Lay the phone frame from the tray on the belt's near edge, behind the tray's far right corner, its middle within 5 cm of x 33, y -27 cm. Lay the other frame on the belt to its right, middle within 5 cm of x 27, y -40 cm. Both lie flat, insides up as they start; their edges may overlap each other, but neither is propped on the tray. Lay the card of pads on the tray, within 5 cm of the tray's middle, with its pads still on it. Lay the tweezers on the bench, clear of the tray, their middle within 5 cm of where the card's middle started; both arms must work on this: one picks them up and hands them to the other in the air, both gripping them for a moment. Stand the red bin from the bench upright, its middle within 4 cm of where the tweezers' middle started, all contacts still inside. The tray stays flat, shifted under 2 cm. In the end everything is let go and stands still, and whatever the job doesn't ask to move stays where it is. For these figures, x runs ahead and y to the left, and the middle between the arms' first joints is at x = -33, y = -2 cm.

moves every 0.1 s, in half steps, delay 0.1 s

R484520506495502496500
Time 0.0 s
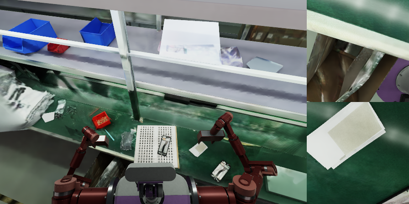C552 R591778372497600504600503503092e647754320 L393788369502600506600498502092e361772303

R471540511491506491500 L494498504
R435526521495510496500 L494498504
R411506530500512500500e445494563 L497500503
R391496536500512500500e430488576 L497500503
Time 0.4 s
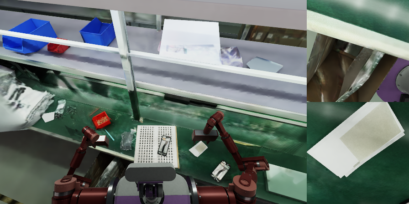C552 R579783375500600500600500496092e636756328 L393789369502600505600498502092e361772303

R382494541501514498500
R375496542502516501500
R376496540502516501500
R379496539500514500500
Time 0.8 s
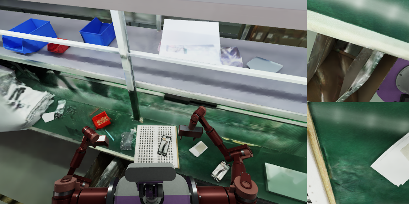C552 R556783382500600499599500486092e620755341 L393789369502600505600498502092e361772303

R378496541500514500500
R388496537501514498500
R399496533503512499500
R418496526502510501500
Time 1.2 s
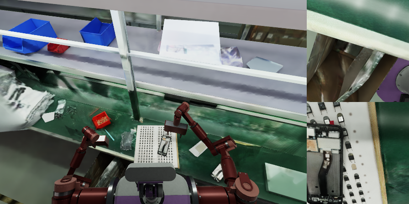C552 R532783390500600499597500476092e599752350 L393789369502600505600498502092e361772303

R433496522500510500500
R455498517500508500500
R471500511e460504495
R489500506e475508493
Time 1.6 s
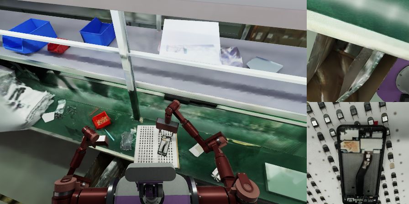C552 R519782395500600500595500470092e587749353 L393789369502600505600498502092e361772303

R497498503
R503498503
R503500503
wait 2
R501508489
R498518475
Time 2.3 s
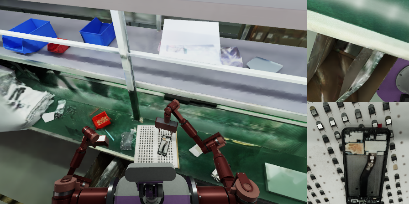C552 R518782394499600500595501470092e585750352 L393789369502600505600498502092e361772303

R495534454
R492544437
R493546439e500548458
R494544447e499544460
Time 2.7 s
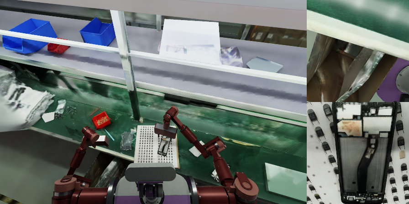C552 R516789384499600500595501470092e586757346 L393789369502600505600498502092e361772303

R495542463
R497542477
R501534489
R502526496
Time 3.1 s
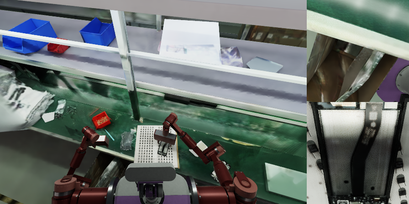C552 R515797377499600500595501470092e587763340 L393789369502600505600498502092e361772303

R500514500
R500506500
hold
hold
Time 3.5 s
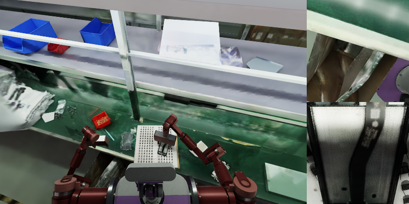C552 R515800377499600500595501470092e587764339 L393789369502600505600498502092e361772303

hold
R500504500
R500506500
R502506501
R500504500
R500504500
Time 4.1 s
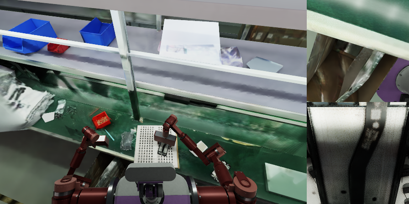C552 R515801377499600500595501470092e587765339 L393789369502600505600498502092e361772303

R500506500
R500506500
R500504500
R500500500
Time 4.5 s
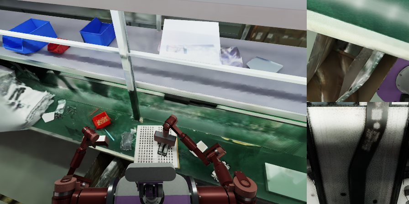C552 R515802377499600500595501470092e588765338 L393789369502600505600498502092e361772303

R500500500
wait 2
R500498500
hold
R500498500500500500473
R500498500500500500473
R500500500500500500490
R500500500500500500492
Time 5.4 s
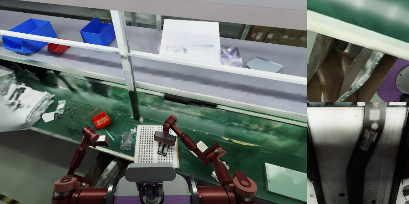C552 R516802377500600500595500470074e588765338 L393789369502600505600498502092e361772303

R500500500500500500492
R500500500500500500492
R500494500
R500488500
R500478500
R500470500
R499480502
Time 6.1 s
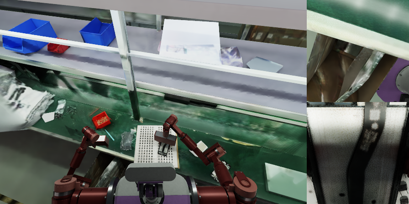C552 R516799377500600499595500470074e587764339 L393789369502600505600498502092e361772303

R499494502
hold
hold
R508500512500490500490
R514500526501478498490
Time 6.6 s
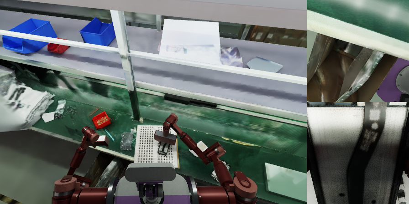C552 R516798377500600500596500472074e588763340 L393789369502600505600498502092e361772303

R529500553501460498490
R540500571500446500490
R550498587500438500490
R555498596500432500490
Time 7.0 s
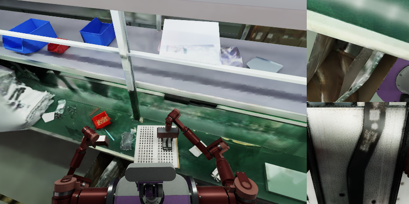C552 R523798391500600499599500513074e594756347 L393789369502600505600498502092e361772303

R555498600502430501490e523464526
R556498598502430501490e512470521
R555500596500432500490
R554500598500432500490
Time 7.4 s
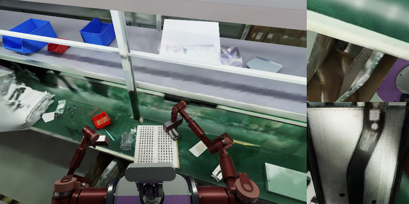C552 R535798412500600500577500563074e598748353 L393789369502600505600498502092e361772303

R551498594500434500490
R551498590500436500490e481468522
R542502576500446500490e463488509
R530508560500456500490
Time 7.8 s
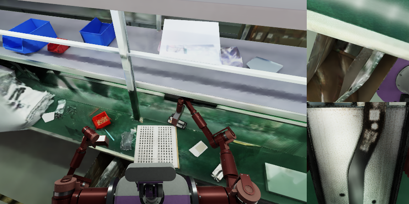C552 R545798429500600500544500590074e598740358 L393789369502600505600498502092e361772303

R522518548500474500490
R519528540500492500490
R510530522
R503526508
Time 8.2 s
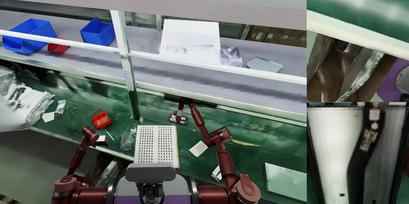C552 R550803439500600499528501596074e591739359 L393789369502600505600498502092e361772303

R502514501500500500519
R502506501500500500519
R500502500500500500507e487510494
Re487510494
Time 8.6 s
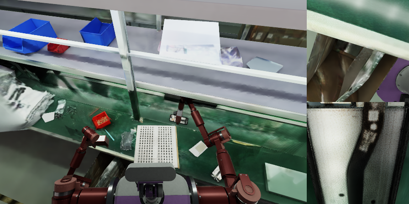C552 R550804440500600500528500596092e590739359 L393789369502600505600498502092e361772303

hold
hold
hold
hold
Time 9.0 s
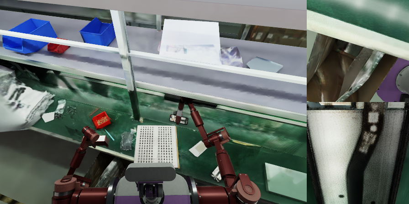C552 R550805440500600500528500596092e589740358 L393789369502600505600498502092e361772303

hold
hold
hold
hold
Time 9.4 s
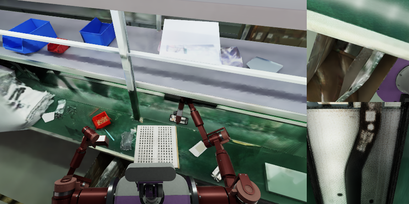C552 R550804440500600500528500596092e589740358 L393789369502600505600498502092e361772303

R501482498
R503464495
R520458461501494503500
R538462427501486503500
R555480400500478504500e575578438
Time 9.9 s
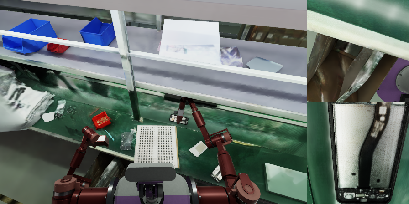C552 R552797434499600501524499597092e594743356 L393789369502600505600498502092e361772303

R559490386501472507500e579582424
R563496382501474507500
R563496382499472506500
R563498382499472506500
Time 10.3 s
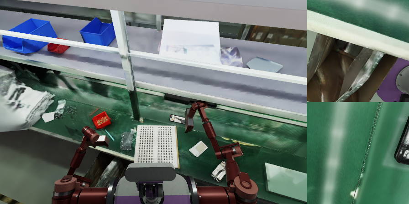C552 R563794411494600501504499600092e612758341 L393789369502600505600498502092e361772303

R561500381499472506500
R561498381499472506500
R561494381499472506500e602502417
R561486381497472505500e606486417
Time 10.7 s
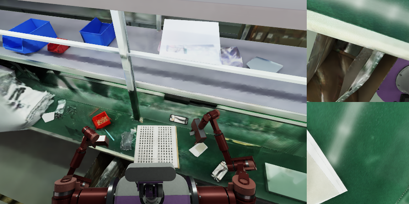C552 R576793385488599499482499598092e629764323 L393789369502600505600498502092e361772303

R563482382498472504500
R563486382497472505500
R561490381497472505500
R561490381497472505500e600444392
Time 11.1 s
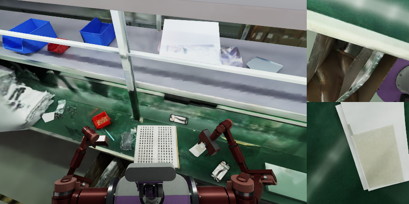C552 R588790360485599494461499592092e649760304 L393789369502600505600498502092e361772303

R561492381496472505500e604424385
R559492391497476503500
R553492399497478503500
R543494416497482503500
